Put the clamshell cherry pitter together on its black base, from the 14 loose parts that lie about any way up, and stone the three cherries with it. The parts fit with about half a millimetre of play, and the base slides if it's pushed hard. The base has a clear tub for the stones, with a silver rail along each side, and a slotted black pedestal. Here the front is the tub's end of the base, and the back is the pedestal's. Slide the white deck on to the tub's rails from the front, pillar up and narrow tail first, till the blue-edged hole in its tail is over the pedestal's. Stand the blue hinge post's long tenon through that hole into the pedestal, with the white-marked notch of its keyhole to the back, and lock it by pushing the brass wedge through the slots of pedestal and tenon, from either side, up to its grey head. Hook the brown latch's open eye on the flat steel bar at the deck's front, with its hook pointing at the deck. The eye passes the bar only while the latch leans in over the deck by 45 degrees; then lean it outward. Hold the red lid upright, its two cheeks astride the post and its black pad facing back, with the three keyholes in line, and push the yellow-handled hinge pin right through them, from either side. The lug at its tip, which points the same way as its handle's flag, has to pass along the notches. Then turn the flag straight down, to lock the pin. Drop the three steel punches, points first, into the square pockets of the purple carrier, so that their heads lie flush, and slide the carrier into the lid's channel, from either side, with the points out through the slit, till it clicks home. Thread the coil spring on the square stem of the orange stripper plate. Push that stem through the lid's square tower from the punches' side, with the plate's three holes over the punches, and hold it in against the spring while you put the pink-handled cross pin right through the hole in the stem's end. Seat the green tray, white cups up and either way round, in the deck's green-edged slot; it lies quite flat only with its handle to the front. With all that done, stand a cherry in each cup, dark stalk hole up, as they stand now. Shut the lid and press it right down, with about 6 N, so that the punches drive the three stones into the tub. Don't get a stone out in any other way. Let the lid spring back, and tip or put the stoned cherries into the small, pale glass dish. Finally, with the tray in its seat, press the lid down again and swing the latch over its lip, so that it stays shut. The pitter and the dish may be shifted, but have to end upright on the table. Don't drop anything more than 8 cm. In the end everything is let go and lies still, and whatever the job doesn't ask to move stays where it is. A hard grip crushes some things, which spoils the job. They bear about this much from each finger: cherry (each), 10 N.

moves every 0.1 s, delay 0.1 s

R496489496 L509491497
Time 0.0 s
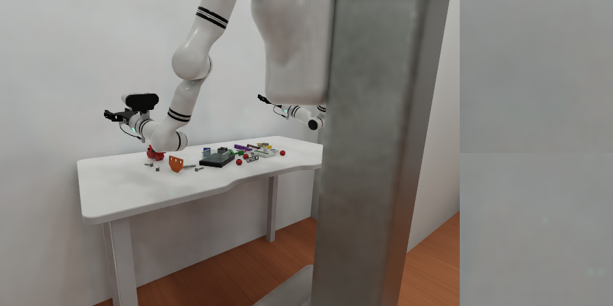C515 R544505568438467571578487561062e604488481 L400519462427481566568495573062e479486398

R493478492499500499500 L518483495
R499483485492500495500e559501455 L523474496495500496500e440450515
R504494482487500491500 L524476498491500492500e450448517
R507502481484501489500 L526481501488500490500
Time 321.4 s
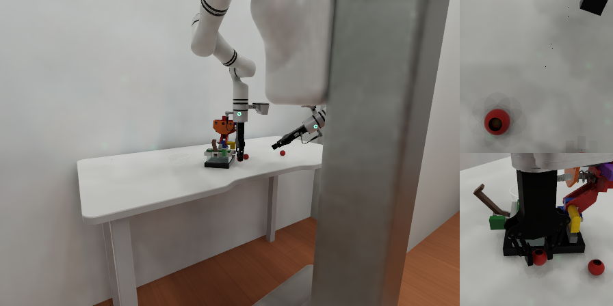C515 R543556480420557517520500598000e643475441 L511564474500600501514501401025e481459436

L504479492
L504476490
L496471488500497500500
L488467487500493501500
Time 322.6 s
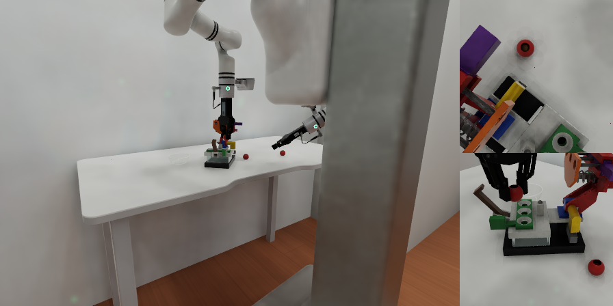C515 R543556480420557517520500598000e643475441 L495545469499600499553500415025e464447430

L490504504500492500500
L493504504500494500500
L496505504500496500500
L497506503
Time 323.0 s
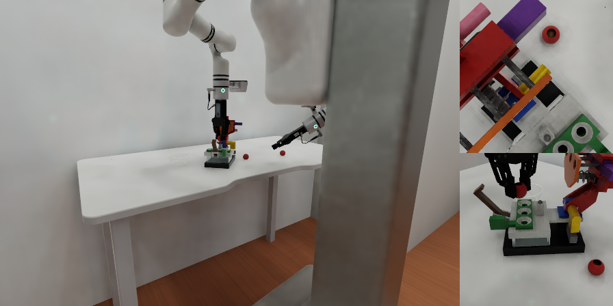C515 R543556480420557517520500598000e643475441 L492546471499600500560500420025e464448430

L497506503499498500500
L497506503499497500500
L499505503500497500500
L500503502
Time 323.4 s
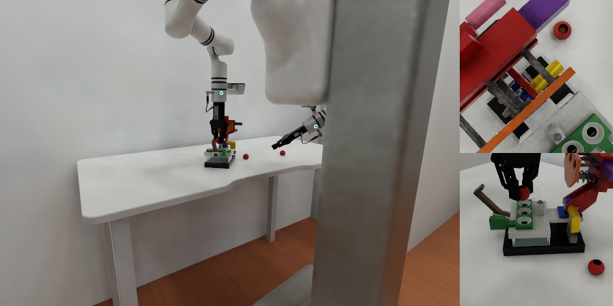C515 R543556480420557517520500598000e643475441 L490548472499600499563500422025e465449430

hold
hold
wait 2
L500506499
L500510499
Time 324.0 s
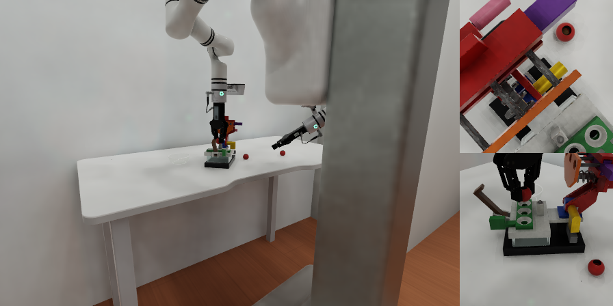C515 R543556480420557517520500598000e643475441 L490549473499600500563501422025e465450430

L500508499
L500506500
L500507500
L500508499
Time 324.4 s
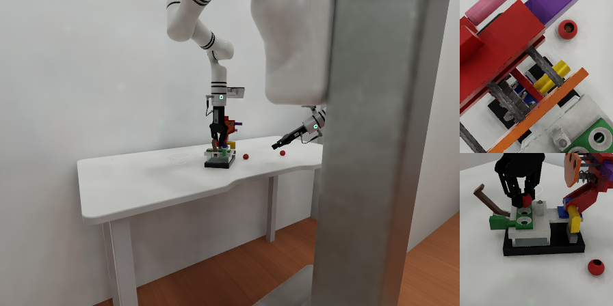C515 R543556480420557517520500598000e643475441 L490552473499600499563500422025e466451430

L501505499
L500504499
L500504499
L500504499
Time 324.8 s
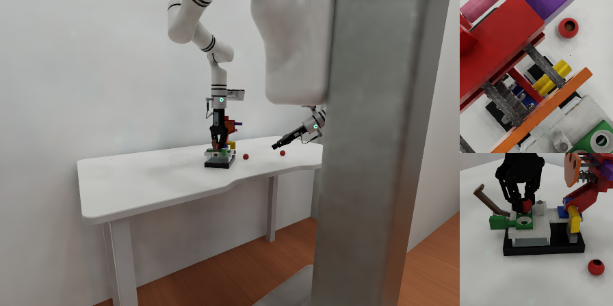C515 R543556480420557517520500598000e643475441 L490554472499600499563500422025e467452430

L500504500
L500502500
hold
hold
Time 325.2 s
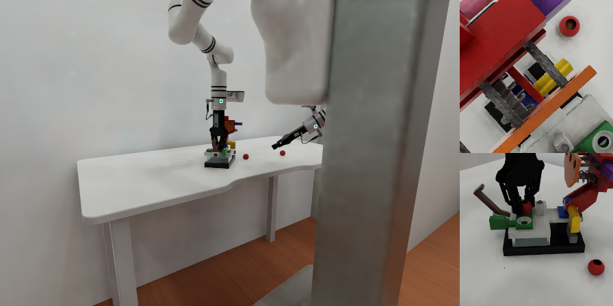C515 R543556480420557517520500598000e643475441 L490555473499600499563500422025e467453430

hold
L500500499499500500505
L500500499499500500505
hold
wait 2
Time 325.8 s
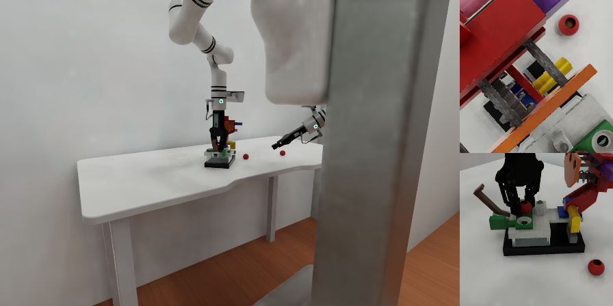C515 R543556480420557517520500598000e643475441 L490555472499600499563500422029e467453431

hold
L500493501
L500486501
L499479501
L498476501
L498484502
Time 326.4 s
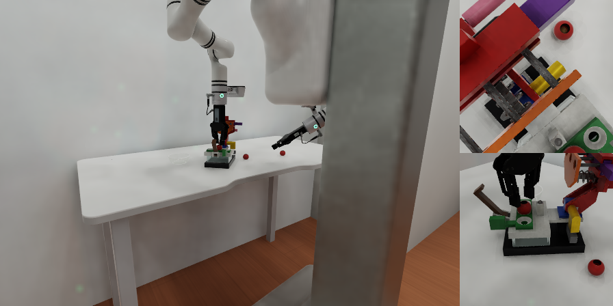C515 R543556480420557517520500598000e643475441 L491548472499600498563499422029e466450431

L498495501
hold
hold
R506500506500498497536
R512500513500497494536
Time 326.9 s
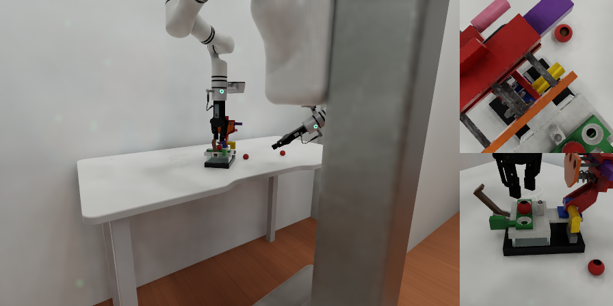C515 R543556480420558516520501598004e644474444 L491547473499600498563500422029e465448431

R520499523502494490527
R525499527502493488508
R520499527505493490500
R520498529505493490500
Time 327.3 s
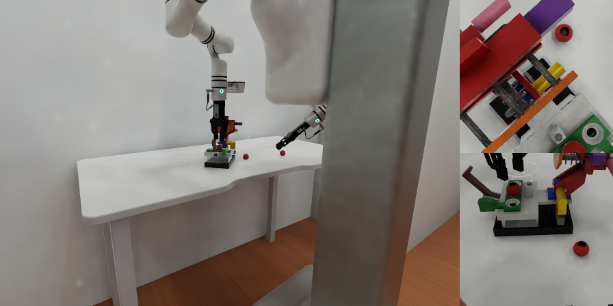C515 R551556486427568510515501599035e650464470 L491547473499600499563500422029e465448431

R522497529502493489500e482457574
R521495537503494489500
R520496532502494490500
R522497530501493489500e486468527
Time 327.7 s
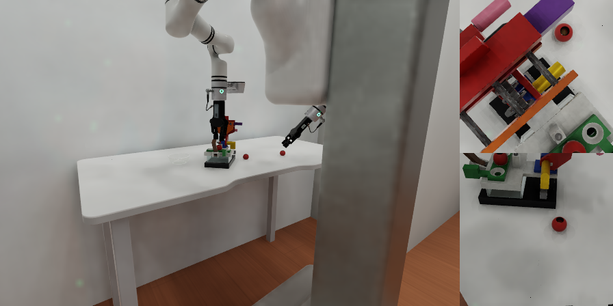C515 R559556496438578505506498600035e644449496 L490547472499600498563500422029e465448431

R523498528500494489500
R519497525500495491500
R517499520500496492500
R514500516500496494500
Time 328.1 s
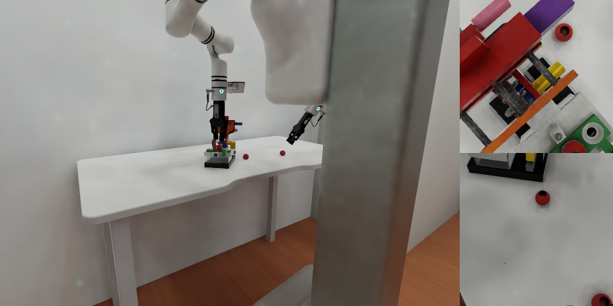C515 R567555506449586500498498600035e639439504 L490547472499600498563500422029e465448431

R510499514500497495500
R509499510500498496500
R506499509500498497500
R506499508500498497500
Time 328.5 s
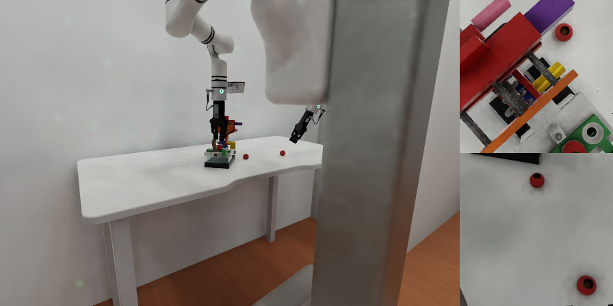C515 R572555510455589498493499600035e637436506 L490547472499600498563500422029e465448431

R505499508e503501498
R505500508500499498500e504503497
R508502505499498497500
R505501503500498497500
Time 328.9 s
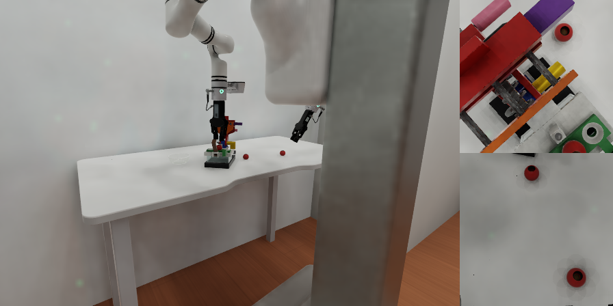C515 R574555514458591497491500600035e638435506 L490547472499600498563500422029e465448431

R503500503
R500499502e503501498
R499499502e504503497
R502501498
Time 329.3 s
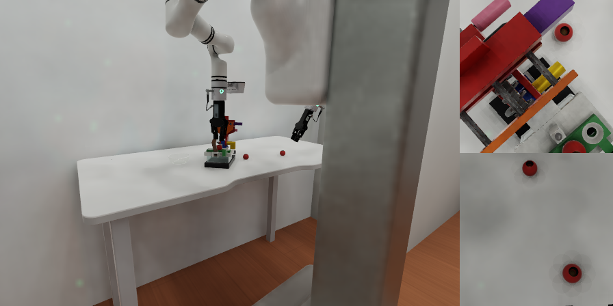C515 R575555515460591497490499600035e637435506 L490547472499600498563500422029e465448431

hold
hold
hold
R487506498
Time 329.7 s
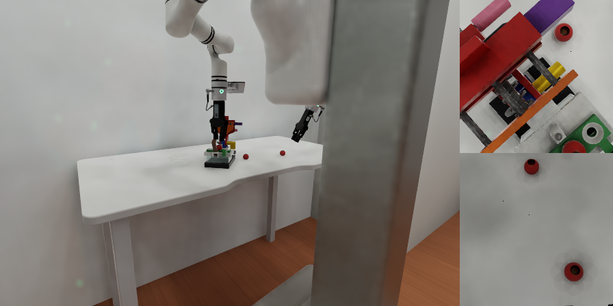C515 R575555515460591496490499600035e637436506 L490547472499600498563500422029e465448431

R475511497
R468512500
R473512502e485519506
R482509500e496518499
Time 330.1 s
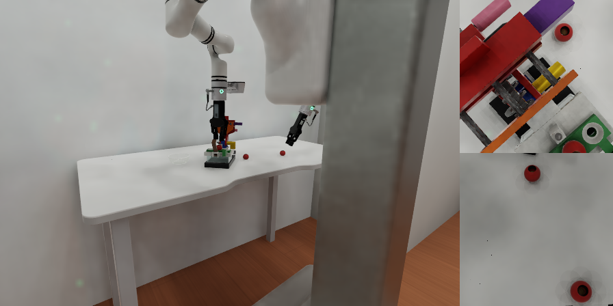C515 R566559513460592496491500600035e630439510 L490547472499600498563500422029e465448431

R493512498
R497514498
R495512500
R496509499e503516494
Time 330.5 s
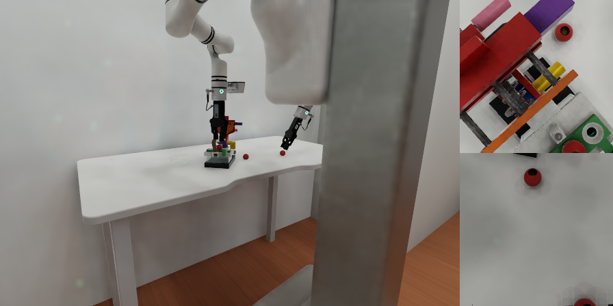C515 R562564513460591496490500600035e628445510 L490547472499600498563500422029e465448431

R496507500e505515493
R500509498
R499508499
R498505501
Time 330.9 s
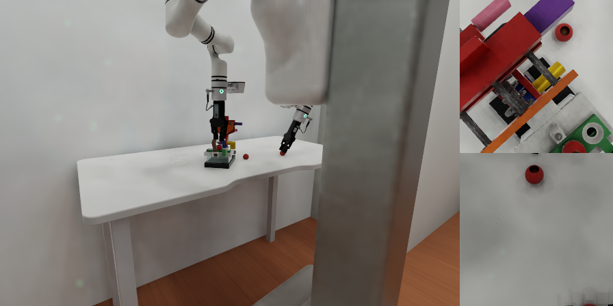C515 R561567512460591496490500600035e629450508 L490547472499600498563500422029e465448431

R498504501
R498504501e503508495
R499503502500500500493e504508495
R502503500499501500493
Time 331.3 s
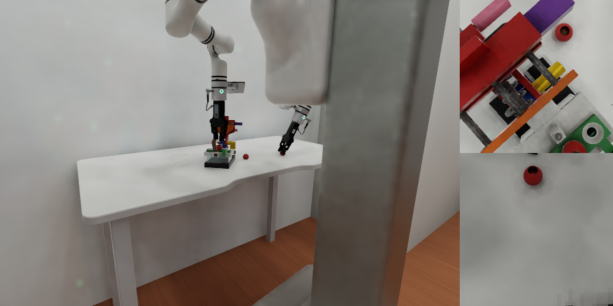C515 R560568513459591496490499599034e628452507 L490547472499600498563500422029e465448431

R502501500499501500490
R500500501500500500493
hold
hold
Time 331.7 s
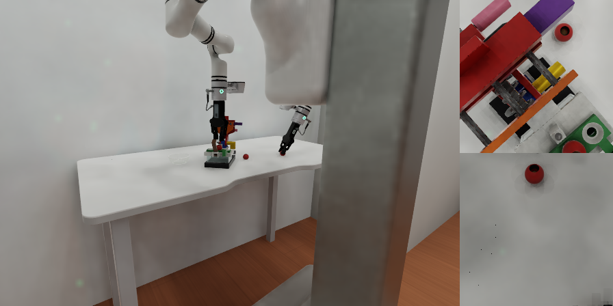C515 R560569512459591496490500599025e629453507 L490547472499600498563500422029e465448431

hold
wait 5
R500490500 L495487497
R500480499 L490475493
R490477491 L479476488
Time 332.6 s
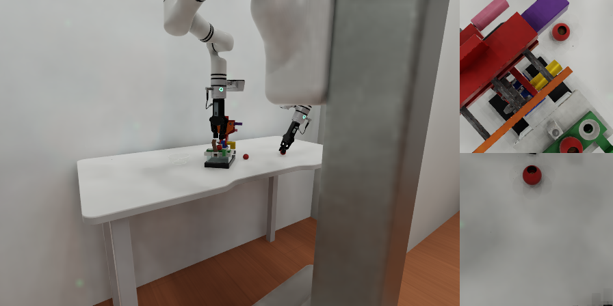C515 R560567513460591496491500600025e629451507 L490543471499600498563499422029e463446429

R483481483 L473482483
R476481480501496501500 L470484480
R485488487501497501500 L481489488
R483490485500498501500e499508498 L480494487
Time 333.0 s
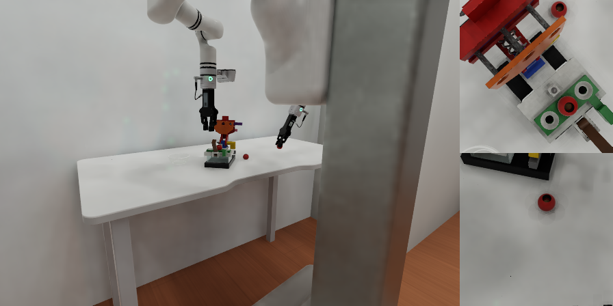C515 R554559507460591496490500600025e628448509 L480536465499600499563500422029e455441422

R478489478499498500500 L476495482
R472486473499497501500 L469494478
R481490482500497500500 L479495486
R479491483500497501500 L479498486
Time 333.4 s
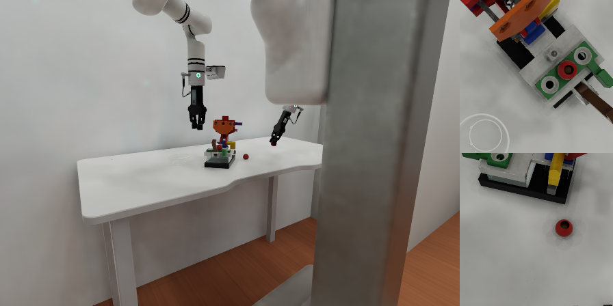C515 R546555500460591495489500599025e625451509 L471534458498600498563500422029e450438413

R474489480500497501500 L476499483
R468486475499496501500 L469500478
R479490483 L480499486
R478491483 L480502485
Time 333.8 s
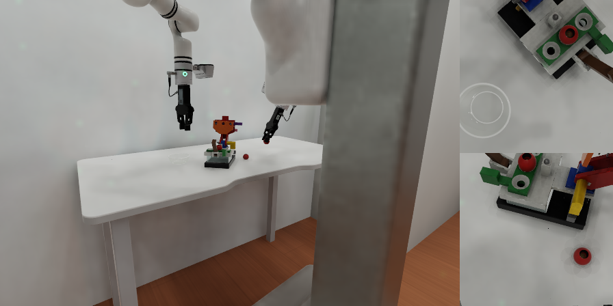C515 R536551493460591494485500599025e617455511 L460534450498600498563500423029e446436403

R474490481500498500500 L477504483
R466486476499496502500 L470505477
R477491483499497501500 L479503486
R478492484 L480507487
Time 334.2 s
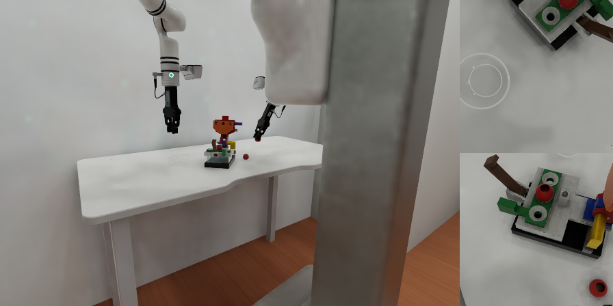C515 R527548487460591493484500599025e609458512 L452535444499600498562500422029e444436396

R473492483500498500500 L478512485
R466489479500496502500 L473515479
R478492484 L482511486
R478493485499498500500 L490512491
